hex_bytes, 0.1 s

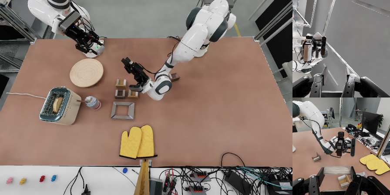R -276 519 491, 81 45 -39, -41 -6 -91, 63. L -122 524 418, -58 -74 34, 63 -67 -38, 44. Camera 931, -1 94 35, 100 1 0

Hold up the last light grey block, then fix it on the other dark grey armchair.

89D7F28397E583C818C01800800800800800800813
